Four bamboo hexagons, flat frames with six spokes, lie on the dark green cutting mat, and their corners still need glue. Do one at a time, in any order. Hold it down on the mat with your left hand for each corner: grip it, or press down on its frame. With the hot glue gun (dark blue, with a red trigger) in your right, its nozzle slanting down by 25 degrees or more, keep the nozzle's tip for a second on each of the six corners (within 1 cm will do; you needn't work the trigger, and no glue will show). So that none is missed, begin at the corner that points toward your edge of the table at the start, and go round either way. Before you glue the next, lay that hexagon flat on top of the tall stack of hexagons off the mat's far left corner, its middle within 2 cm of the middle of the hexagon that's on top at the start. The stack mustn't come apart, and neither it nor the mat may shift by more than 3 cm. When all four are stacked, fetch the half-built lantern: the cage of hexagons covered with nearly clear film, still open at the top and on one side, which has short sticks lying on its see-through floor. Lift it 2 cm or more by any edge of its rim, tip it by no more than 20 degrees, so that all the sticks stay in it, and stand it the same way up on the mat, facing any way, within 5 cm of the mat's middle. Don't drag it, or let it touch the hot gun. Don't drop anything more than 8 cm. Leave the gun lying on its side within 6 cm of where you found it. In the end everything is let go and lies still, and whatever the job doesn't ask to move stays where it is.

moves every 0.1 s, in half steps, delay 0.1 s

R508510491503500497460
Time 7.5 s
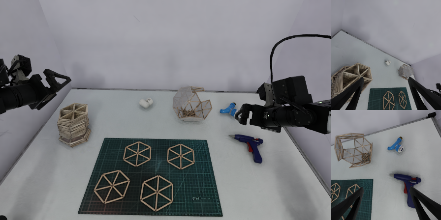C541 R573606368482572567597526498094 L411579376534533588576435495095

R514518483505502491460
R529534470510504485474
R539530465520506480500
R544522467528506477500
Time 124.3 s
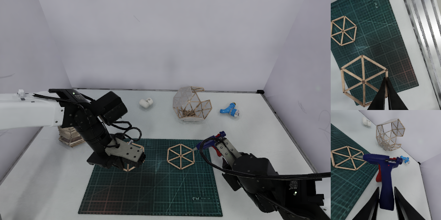C541 R550618338489545588579449536030 L463617326534594492466505406004

R530508508502514494490 L443428535499498492500
R526510507501512493490 L440428535499498492500
R519510503500508494490 L441428534499498492500
R510508501498504496490 L460440518499502492500
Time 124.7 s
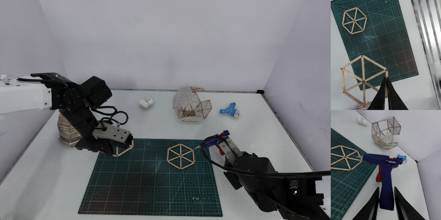C541 R553618339495544590580448530030 L454611334535593494472505404004

R503508500 L464444514501502493500
R501506498 L468450509498502493500
R498504499 L466448515499500492500
L474454512501502493500
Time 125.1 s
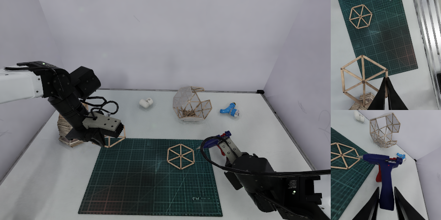C541 R554619339496545589579447530030 L448606338536593496475505403004

L481462507500504494500
L485466502498504493500
L483466507498502493500
L483470507498502493500
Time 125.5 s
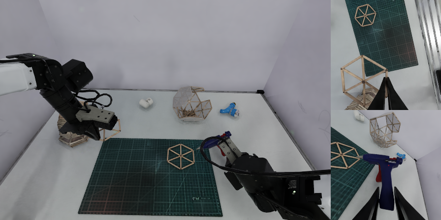C541 R554619339496545589579447530030 L445603340537593497476506403004

L488472505497502495500
L489474504497504495500
L488474505497502495500
L489474504497502495500
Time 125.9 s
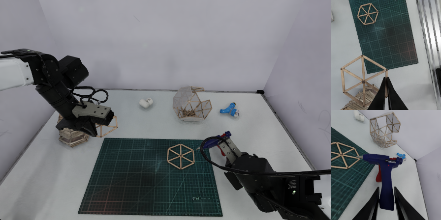C541 R554619339496545589579447530030 L443602342537593497478506403004

L493476499497504495500
L497478497500504494500
L501482496500504494500
L501482496500504494500
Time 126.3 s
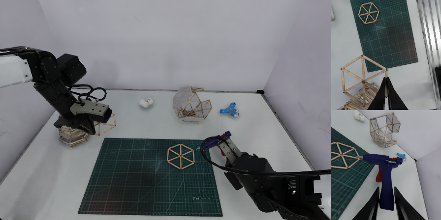C541 R554619339496545589579447530030 L442601343537593497478505403004

L501482496500504494500
L501482496500504494500
L500484497500504494500
L501486498
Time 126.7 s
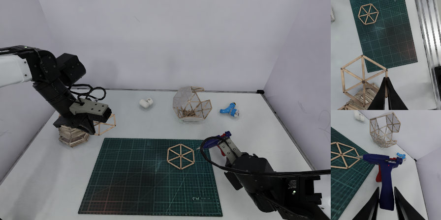C541 R554619339496545589579447530030 L442600342538592496477505403004

L500492497
L500496497
hold
hold
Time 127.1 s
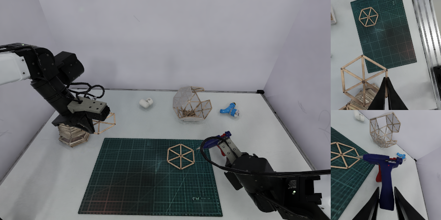C541 R554619339496545589579447530030 L442599342540592495476505403004

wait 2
L488500511
L477500520500498500500
L457500534500496500500
L446504543
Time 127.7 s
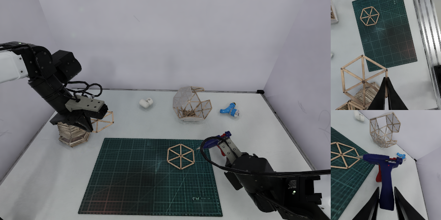C541 R554619339496545589579447530030 L439598345540592497478507403004

L438508547497498500500
L437508546
L439508543496500499500
L440506541
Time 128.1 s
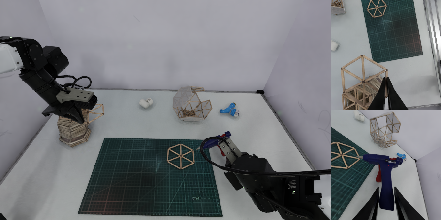C541 R554619339496545589579447530030 L428598354540592500482507402004

L439506540494502500500
L439508540494502500500
L439508540
L439510537494502500500
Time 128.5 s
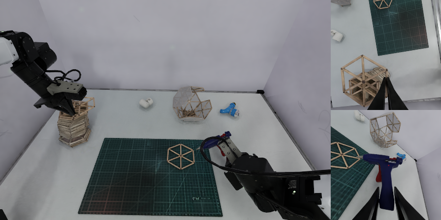C541 R554619339496545589579447530030 L417598363540591501484508402004

L440510535493500499500
L440510535493500499500
L456534523493502499500
L472558510493502499500
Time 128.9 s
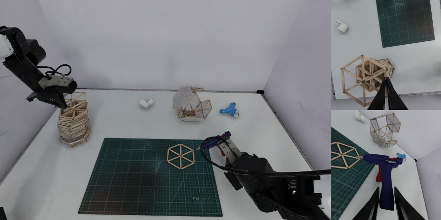C541 R554619339496545589579447530030 L407598371540591502486508401004

L491562495491504498500
L500558497493504499500
L502546501
L500544500
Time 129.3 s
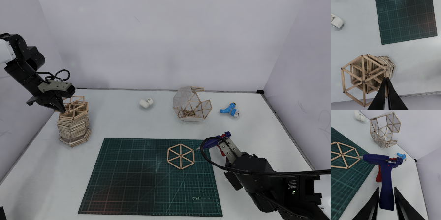C541 R554619339496545589579447530030 L406604370541591500485507401004

L501540496
L501532496
L501524496
L502522494
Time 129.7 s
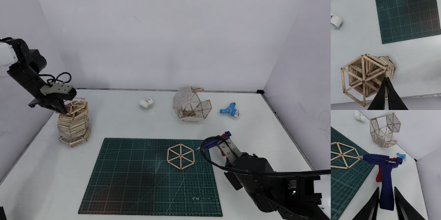C541 R554619339496545589579447530030 L406606371541591500485507401004

L501522493
L502522491
L501518493496500499515
L501514496496500499515
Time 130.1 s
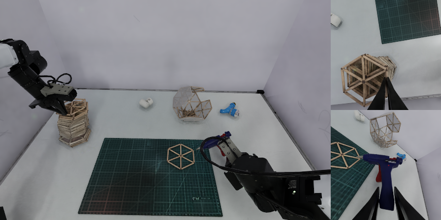C541 R554619339496545589579447530030 L406608370541591499485506401007

L501506498498500499512
hold
hold
hold
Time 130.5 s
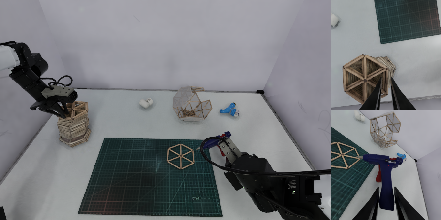C541 R554619339496545589579447530030 L406609370541591498485505401019

L500496500
L500494500
L500478500
L500462500
L521440494502504501500
L543424487503510503500
L570440474502516501500
L591458465503520503500
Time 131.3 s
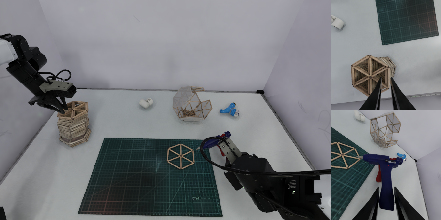C541 R553619339496545589579447530030 L409602371541591498481507402019

L597472462503520503500
L594474462506518502500
L589474468511514502500
L587478473511512502500
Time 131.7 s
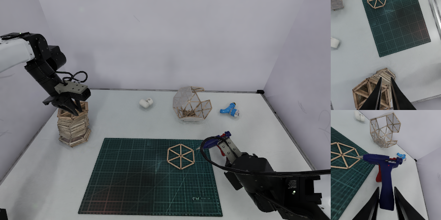C541 R553619339496545589579447530030 L425602365540591492468506406019

L589484474511510502500
L588488478511508502500
L588496478511506502500
L584500480511504502500
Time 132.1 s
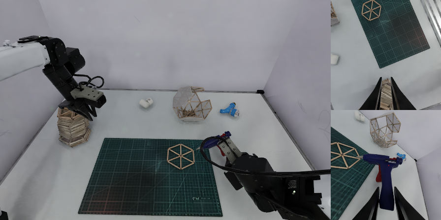C541 R553619339496545589579447530030 L439603360539591489459506409019

L584504483513502501500
L581506486514500502500
L583508487514498502500
L581508489514498502500
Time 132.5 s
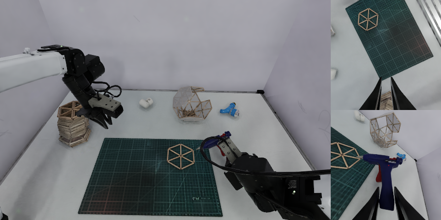C541 R553619339496545589579447530030 L452608355539591487454507411019

L582508491514496502500
L580512493514496502500
L580518493513496503500
L582524491510496504500
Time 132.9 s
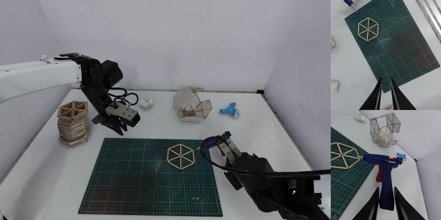C541 R553619339496545589579447530030 L465610351539591489451510413019

L583532493509496505500
L583538493507496504500
L585538494507496504500
L588532497511496502500
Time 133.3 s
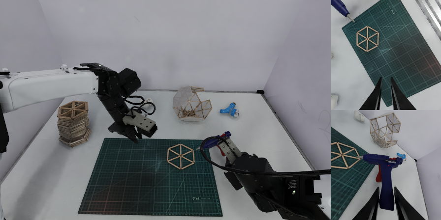C541 R553619339496545589579447530030 L478616346538592487448509415019

L591526499511496502500
L594520502514496499500
L598514506515496498500
L595514503515496498500
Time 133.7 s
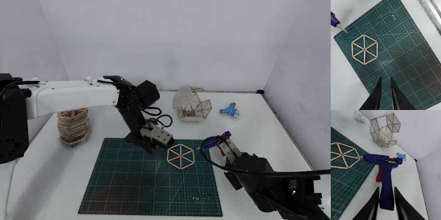C541 R553619339496545589579447530030 L490623342536592486446508416019

L591512505513496498500
L572506509513494498500
L556508512513494498500
L544510514513492498500
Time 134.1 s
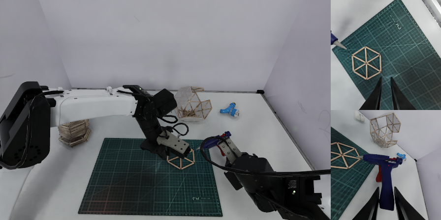C541 R553619339496545589579447530030 L500628339535593486444508418019

L541510514513494498500
L539508516512494495500
L538504514512496495500
L537498516512496495500
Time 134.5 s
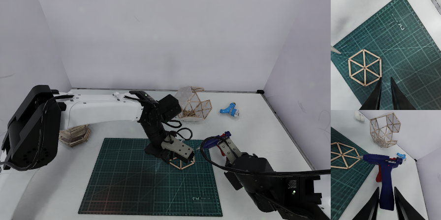C541 R553619339496545589579447530030 L503632339535593486444509417019

L535500515511494496500
L534502513511494496500
L534500513511496496500
L531494513512496495500
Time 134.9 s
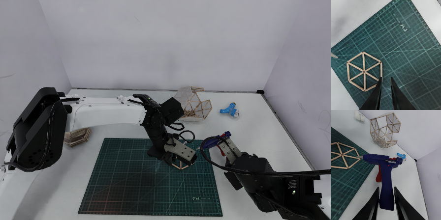C541 R553619339496545589579447530030 L505635339535593486444509417019

L527490515511496496500
L525486517511494496500
L521486516511494496500
L521486516511494496500
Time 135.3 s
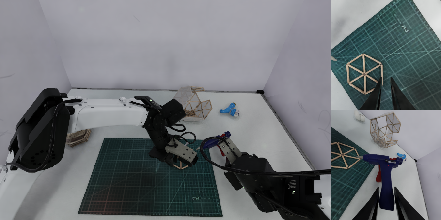C541 R553619339496545589579447530030 L506635339535593487444509417019

L519486514511496496500
L518486513510496498500
L514488512507498498500
L506494508
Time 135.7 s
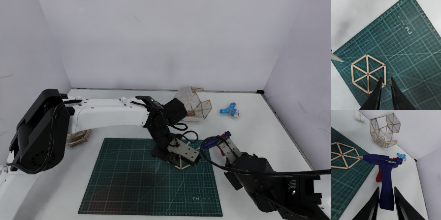C541 R553619339496545589579447530030 L508633340537593491446514417019

hold
L497506500
L496506499
L497504497
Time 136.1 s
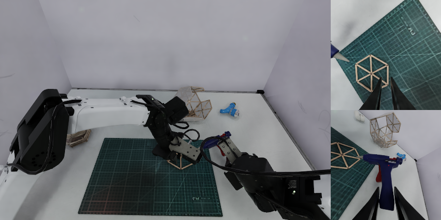C541 R553619339496545589579447530030 L509633341536593492446514417019

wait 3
R495502490 L499516502
R490504481 L500534503
R484510467503502500490 L502544501
R481514457 L500552500
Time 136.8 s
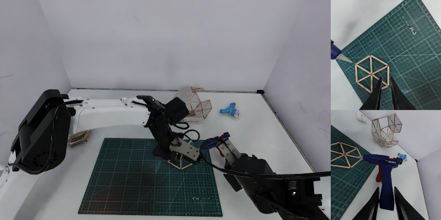C541 R551619336493545589579448533030 L509635341537593493446515417019

R485522453504508498490 L495542496499500502495
R493524457505510497490 L497526497500500500495
R505516470507512498490 L498514496
R511514478507514498490 L498506499
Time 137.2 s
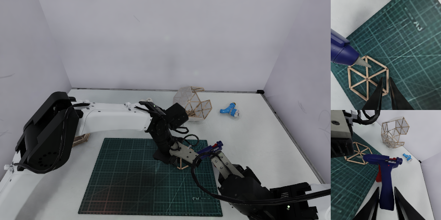C541 R545623328490546588577448536030 L509640341537593492446515417015

R513510485507514498490 L497506497
R510510485507512498490 L494508495
R510512485507510498490 L494506495
R515508489508510497490 L497502497
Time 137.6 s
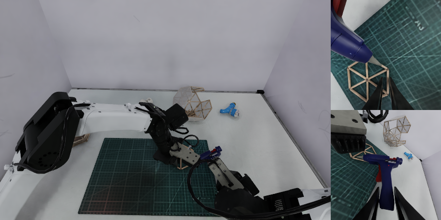C541 R544625325491546589579449534030 L509641341536593492446514417015

R517504496507510495490 L500502500
R518500500508510494490 L502506501
R519498503508510494490 L502512501
R520498504508508494490 L500512500
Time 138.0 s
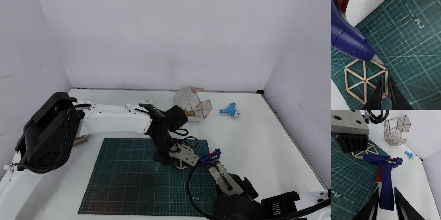C541 R544626324492546589580449533030 L509642341537593492446514417015

R520500504508508494490 L500510500
R519498503508508494490 L500510500
R519500503507506492490 L500510500500500500491
R514502502505504494490 L500510500500500500491
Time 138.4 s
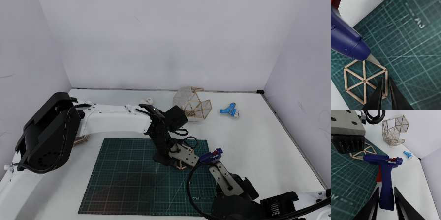C541 R545625324495544590580448530030 L508642340536593491446513417010

R510500501 L503508503501500498495
R506502500 L505508507
R504504498 L505508507
R504504498 L505508507
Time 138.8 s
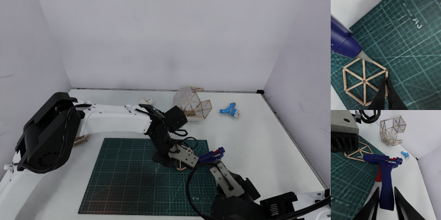C541 R546625325496542591580446528030 L508642340536593491446513417004

R504506498 L506508505
R504504498 L506508505
R504504498 L505508504495500503500
R501504498 L505508504488500508500
L505508504488500508500
L502508501489500506500
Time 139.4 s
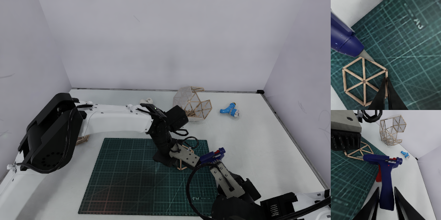C541 R546625325496542591579446528030 L509642341534593490446511417004

L495508496490500505500
L495508496492500503500
L495508496493500502500
L495508496493500502500
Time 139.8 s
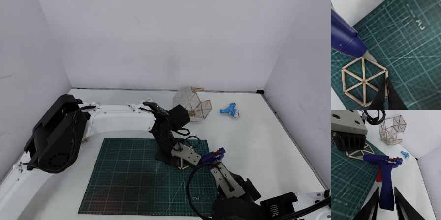C541 R546625325496542591579446528030 L509642341533594489446509417004

L495508496493500502500
L495508496493500502500
L495508496
L495508496
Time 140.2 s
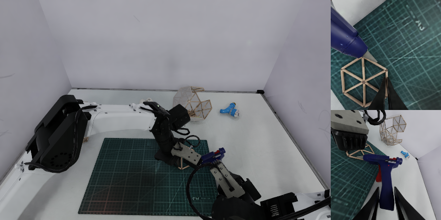C541 R546625325496542591579446528030 L510642341534593487446508416004

L495508496
L495506496
L495506496
L495506496
L497506497
L497506497
L497506497
L497506497
L497506497
L497506497
R494504500 L497506497
R490506499 L497506497
R482510500 L497506497
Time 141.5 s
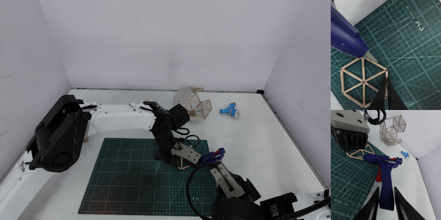C541 R546626325497542591579445528030 L510642341534593486446507416004

R476508500 L497506497
R472504502 L497506497
R470494503501502508490 L497506497
R468490504502502513490 L497506497
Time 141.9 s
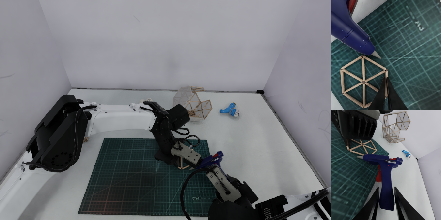C541 R545629324498543590576442529030 L510642341534593486446507416004

R469492502502502510490 L497506497
R469496502502502510490 L497506497
R470496503501502508490 L497506497
R476494503502500507490 L497506497
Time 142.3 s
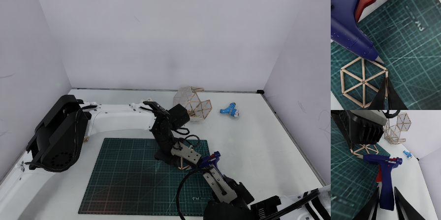C541 R543630324497542591577443529030 L510642341534593486446507416004

R482492503500500506490 L497506497
R485492502 L497506497
R485492502 L497506497
R485492502 L497506497
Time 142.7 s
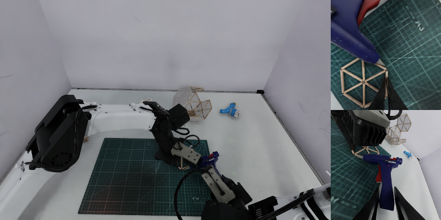C541 R542630324497542591578444529030 L510642341534593486446507416004

R487492502 L497506497
R490494502 L497506497
R497496500 L497506497
L497506497
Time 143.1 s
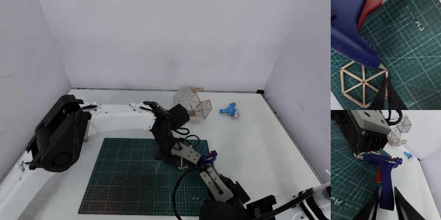C541 R540629324496542591579445529030 L510642341534593486446507416004

L497506497
L497506497
L497506497
L497506497
L497506497
L497506497
L497506497
L497506497
L497506497
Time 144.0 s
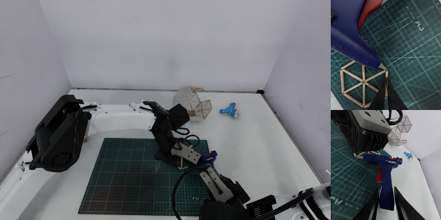C541 R540629324496542591578445529030 L510642341534593486446507416004

L497506497
R519488511 L497506497
R537480522 L497506497
R543480521 L497506497
R551494523 L497506497
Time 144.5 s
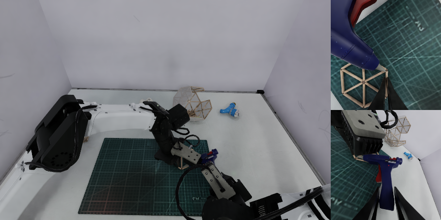C541 R543626326495542591580448528030 L510642341534593486446507416004

R541510520 L497506497
R538518517500496494490 L497506497
R531514516 L497506497
R522508514 L497506497
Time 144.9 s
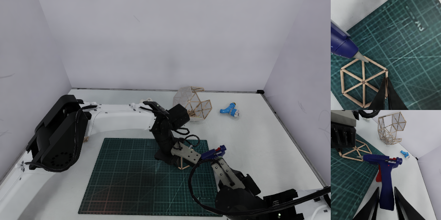C541 R549627329497542591579445528030 L510642341534593486446507416004

R516504512 L497506497
R513504509 L497506497
R513510506 L497506497
R513516506 L497506497
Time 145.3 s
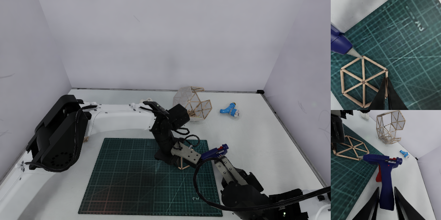C541 R551627330496542591579446529030 L510642341534593486446507416004

R516518506 L497506497
R513516506 L497506497
R510514504 L497506497
R507514501 L497506497
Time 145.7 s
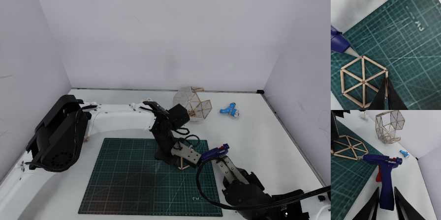C541 R552627331495541591580447529030 L510642341534593486446507416004

R508516499 L497506497
R510516501 L497506497
R511518499 L497506497
R510514501 L497506497
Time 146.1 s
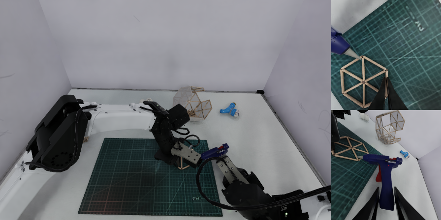C541 R552628331495542591579446529030 L510642341534593486446507416004

R504508501 L497506497
L497506497
L497506497
L497506497
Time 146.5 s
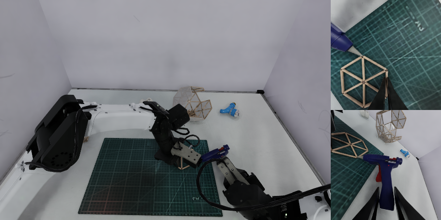C541 R553629331495542591579446529030 L510642341534593486446507416004

L497506497
L497506497
L497506497
L497506497
L497506497
L497506497
L497506497
L497506497
L497506497
R505490525500498500490 L497506497
R508482549500494500490 L497506497
R505478555500492500490 L497506497
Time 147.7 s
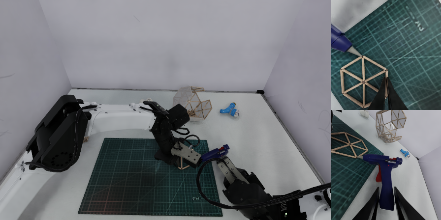C541 R555630334497543590579445529030 L510642341534593486446507416004

R492478552503486503490 L497506497
R478478544505482507490 L497506497
R477482541505482507490 L497506497
R478488537505484507490 L497506497
